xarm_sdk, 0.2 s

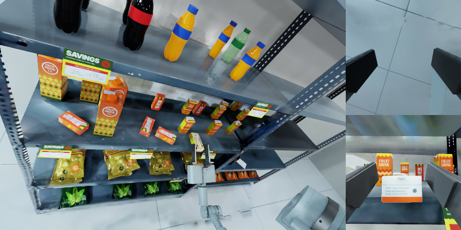R 499 -676 33, 83 -30 46, -34 -94 0, 75. L 318 418 -360, 24 3 -97, 0 -100 -3, 88. Base. Head -42 52. Camera 333 -26 614, 42 -66 -62, -52 -74 43
right.set_servo_cartesian([499.1, -675.9, 33.3, -0.1, -62.7, 160.1])
right.set_gripper_position(726)
left.set_servo_cartesian([317.6, 417.8, -360.5, -178.4, -14.0, -0.5])
left.set_gripper_position(850)
base.move(0.0, 0.0, 0.0)
head.move(-42.3, 51.9)

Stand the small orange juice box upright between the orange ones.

right.set_servo_cartesian([497.4, -672.7, 28.9, -0.2, -51.5, 160.1])
right.set_gripper_position(725)
left.set_servo_cartesian([317.5, 417.9, -360.5, -178.4, -13.9, -0.5])
left.set_gripper_position(838)
